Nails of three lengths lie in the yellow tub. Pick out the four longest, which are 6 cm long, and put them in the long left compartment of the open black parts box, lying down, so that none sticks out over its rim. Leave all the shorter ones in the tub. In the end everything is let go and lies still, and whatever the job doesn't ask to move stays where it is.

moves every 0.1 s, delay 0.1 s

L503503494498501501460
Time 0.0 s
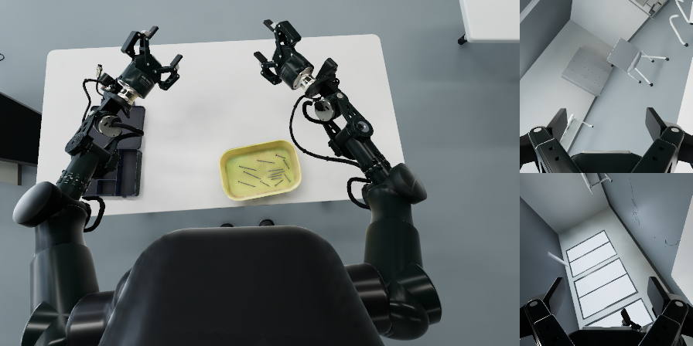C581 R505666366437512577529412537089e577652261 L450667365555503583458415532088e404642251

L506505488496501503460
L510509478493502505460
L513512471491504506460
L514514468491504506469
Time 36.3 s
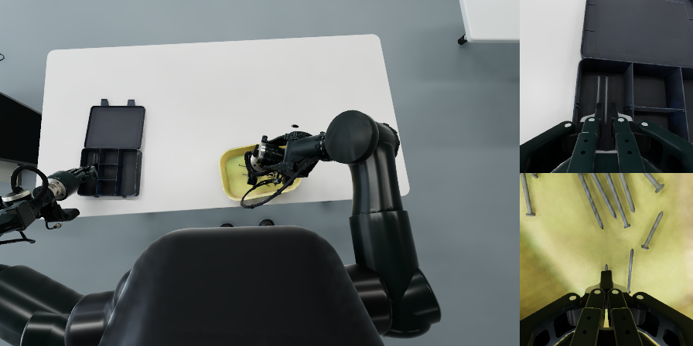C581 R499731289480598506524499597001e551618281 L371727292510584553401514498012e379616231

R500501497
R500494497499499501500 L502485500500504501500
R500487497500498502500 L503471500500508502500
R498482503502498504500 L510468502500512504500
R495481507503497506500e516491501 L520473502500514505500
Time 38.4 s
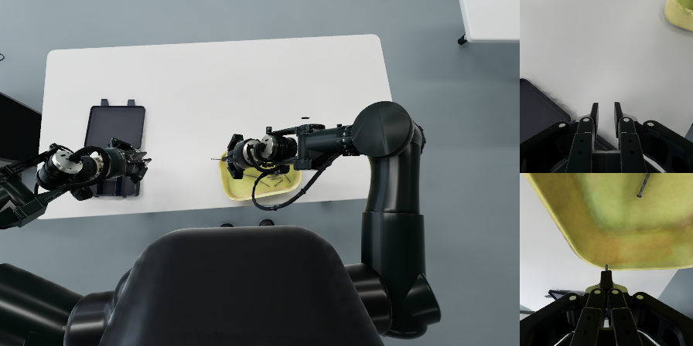C581 R479709292446584508501492600001e560612281 L426700293527592529447489584021e383596238

R483491506502496506500e502508500 L537491502500517505500
R484491506502496506500e502509500 L537491502500517505500
R491495505502499504500 L523494502501511503500e517488518
R492496504502499503500 L520495501501509502500e518486516
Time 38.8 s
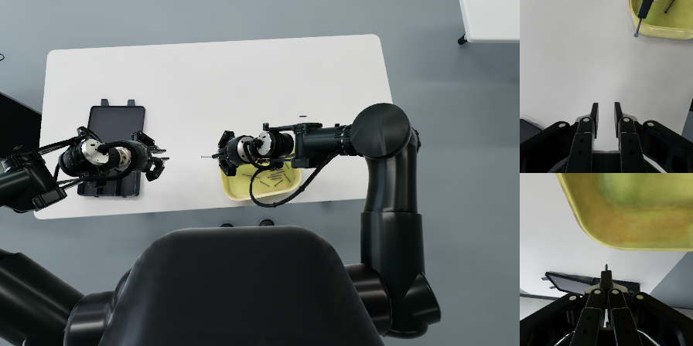C581 R473706294440579507496489599001e560614281 L440697293526594523467487593021e389595247

R489494505502498504500 L520495501500510504500
R489494505502498504500 L523494501500511503500
R494496504 L512496501500506501500
R495496503501500502500 L509497502500505501500e514489508
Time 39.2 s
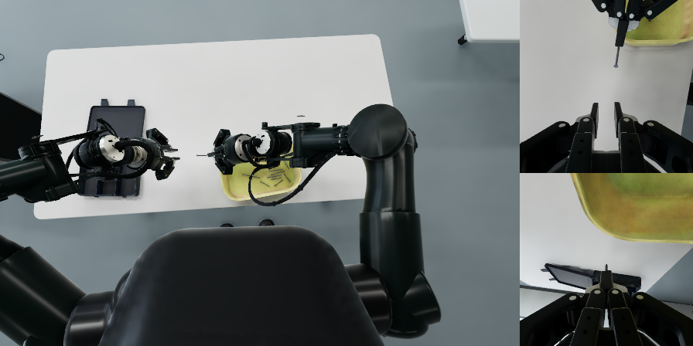C581 R470705295436577507495487599001e559615281 L447695293526595519479486597021e395591252

R494496504501499503500 L510497502501505502500e518487510
R494496504 L511496502501505503500
R495497504 L509498501500505502500
R495497503501499502500e503507499 L507498500500504501500
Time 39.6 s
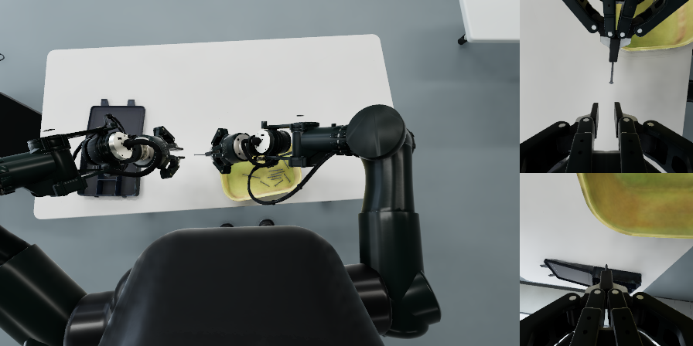C581 R468704295434575506494486599001e559616281 L452694293525595517486486598021e401587256

R496496503e505507499 L507498502501503501500
R498498504 L508498501500504501500e515490506
R497497504501500502500 L507498501500504501500e517488506
R498497503 L503498502
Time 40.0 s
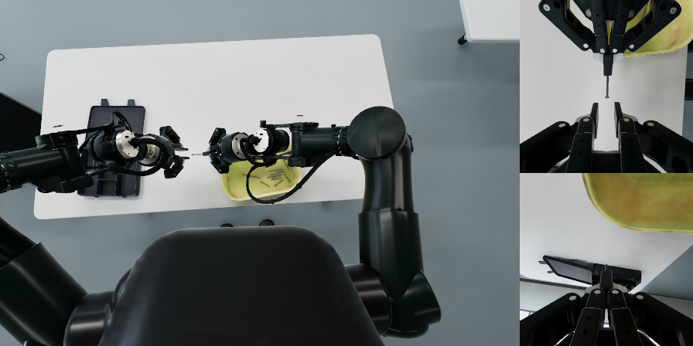C581 R466704295433574506493486599001e559618281 L455694293525596516492486599021e404586258

R499498503
R499498503
R499498503
R499498503
R499498503
R500498502
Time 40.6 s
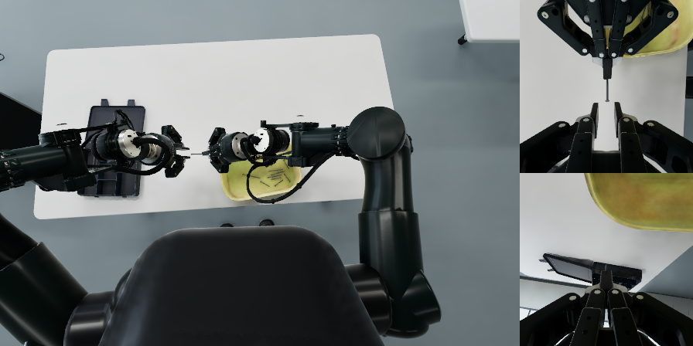C581 R466704295432573506493485599001e559618281 L455693293524596516493485599021e407584258

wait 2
L505506501
L510513502
L511517501
L509517501
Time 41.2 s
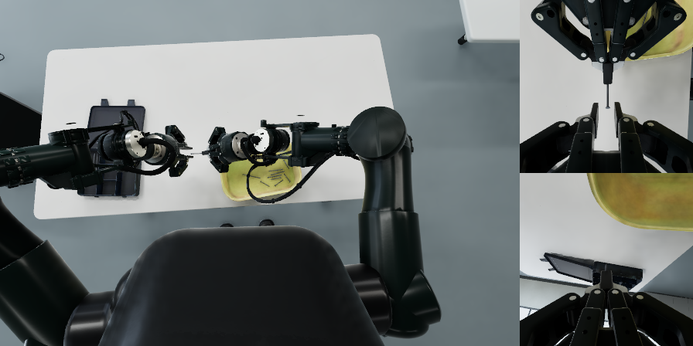C581 R466703296432573506493485599001e560618281 L457696294524596516493485599021e408586260

L506510500500500500479e510504506
L503503499500500500479e507498503
L500500500500501500491
hold
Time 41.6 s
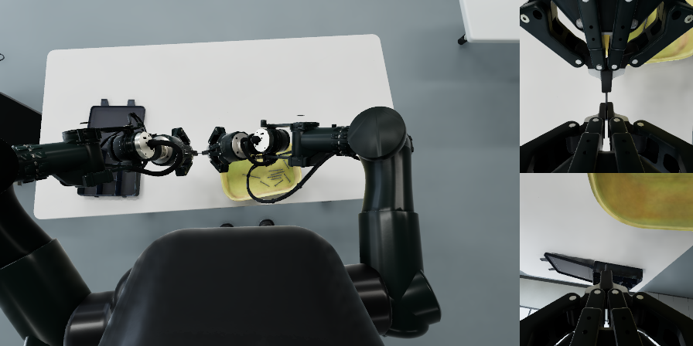C581 R466703296432573506493485599001e560618281 L459700295524596517493485599005e412588263

hold
hold
R500501500500500499514
R500501500500500499512
R500500500500500500508
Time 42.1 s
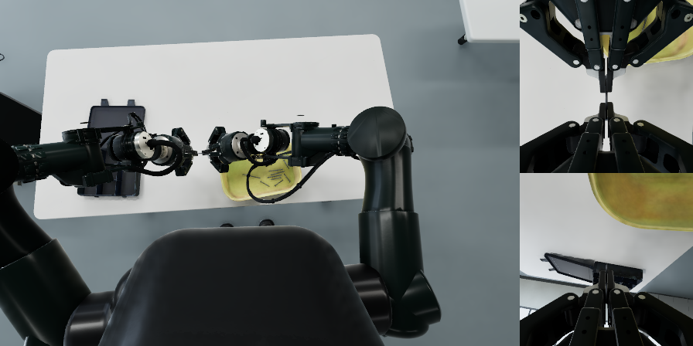C581 R466703296432573506493485599008e560618281 L459700295524596516493485599005e411588263

hold
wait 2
R507498500499501498500 L486494497501495499496
R515496500499502497500 L473488495501490499496
R513495501 L475489497501491499496
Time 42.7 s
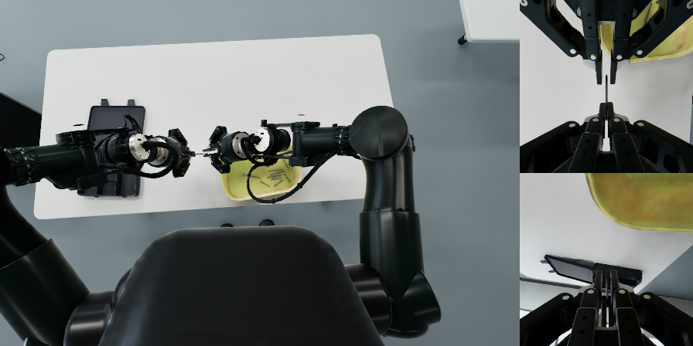C581 R467703295433574506493486599012e560617281 L458699294525595517491485598005e410588261

R514498500499503496500 L475493498502490498496
R518499498498504494500 L469495495502487498496
R519499497499503495500e513497498 L464497493502485498496
R519501497499503495500e513498498 L464498493503485498496
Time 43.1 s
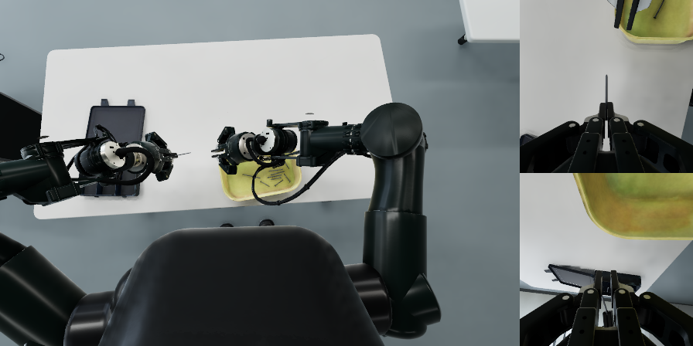C581 R474702295438578507496488599012e564614280 L444696292523594524473483595005e399585253

R518503495498504495500 L464500492502484497496
R518504495498504495500 L465502491502484497496
R518504495498503495500 L464503492502484498496
R518505495498503494500 L464504491502485497496
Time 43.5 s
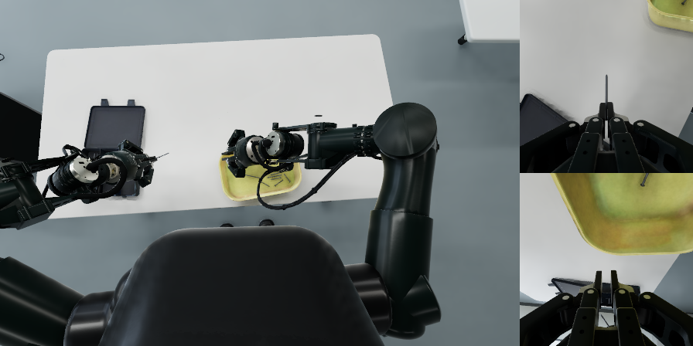C581 R482703292445583508501491600012e568613280 L430696289520592533452480586005e389586242

R517506495498504494500 L464504491502485497496
R517507494499504494500 L464505491502484498496
R517508494499503494500 L465506492502484498496
R517508493498503495500 L465507490502485497496
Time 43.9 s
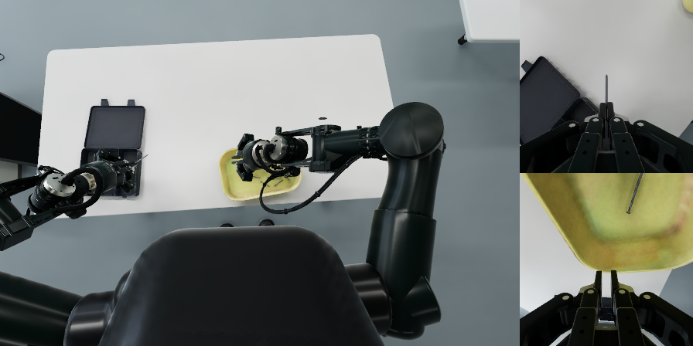C581 R489706290453588508505493600012e570612280 L416697286516590540434480573005e382587232

R517509494498503495500 L463508491502485498496
R517510493498503494500 L463508491502484498496
R515511493498504494500 L464509491502484498496
R515511493498504495500e494494501 L463510491502484498496
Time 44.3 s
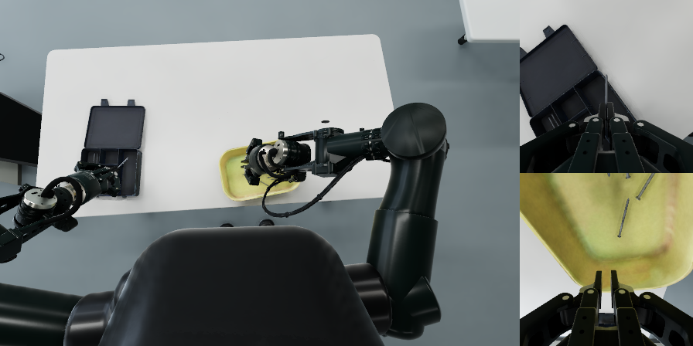C581 R495710288460591508510495599012e571612279 L402700283511588546419481556005e379589224

R515512492497503495500e491493502 L463510491502485498496
R513511495499502494500 L464511490501485498496
R511512495499503494500 L465513489501485498496
R512514493498503494500 L466514490502485498496
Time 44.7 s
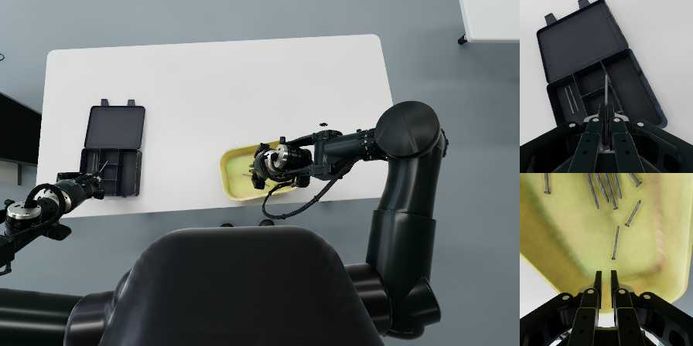C581 R501714285468594507515497599012e569611280 L387704281503586551408482536005e377591220

R507509496499502497500 L479509492500491499496
R505509497499502497500e488496502 L483510493499493499496
R506511497498502496500e485495502 L482511495501491498496
R505509500500501496500 L481511494501492499496
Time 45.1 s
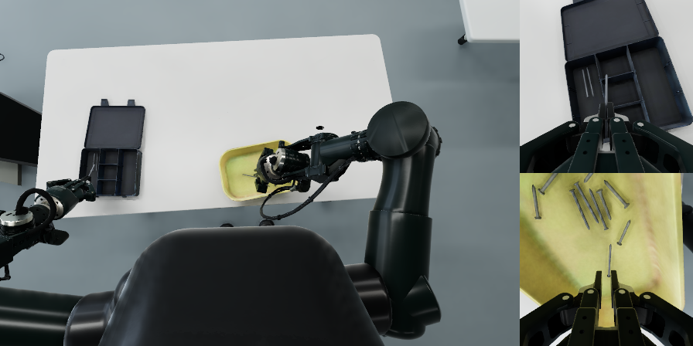C581 R505719283474596506518499598012e566612280 L378708278498585552404484521005e377593221

R502505499 L490507496500495500496
R502506498 L493507498500496500496
R503507499499501498500 L494509499501495499496
R502506499e489498501 L493509498500496499496
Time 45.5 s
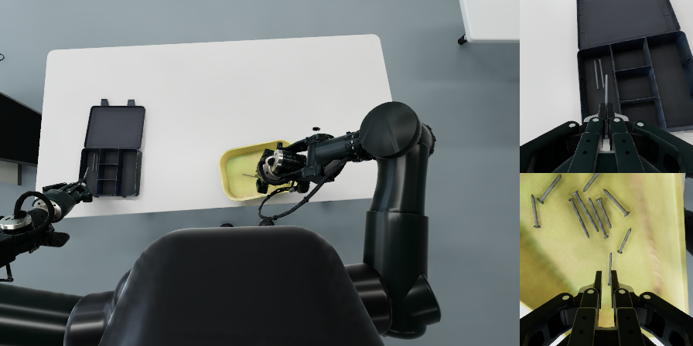C581 R506721283476597506520499598012e563612281 L373711277494585553402485513005e377595223

R501505499499501498500e489496501 L495508498500497500496
R500504500 L495506499501497500496
R500504500 L496507498500497499496
R502504499500501499500 L496507499500497499496
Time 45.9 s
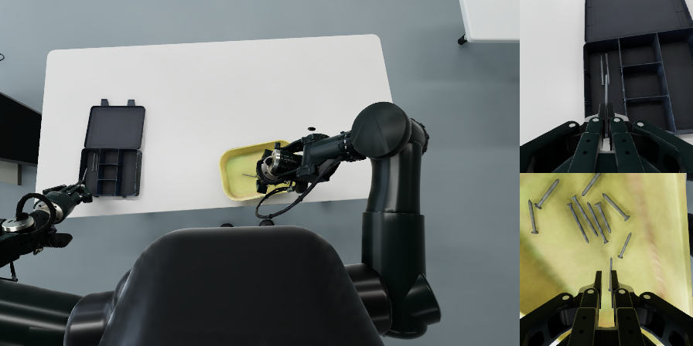C581 R506723282479598505521499598012e560612281 L371714276492584553401486508005e377598225

R502504499 L496506500500497500496
R501503499 L498503500
Re495499500
Re495498500
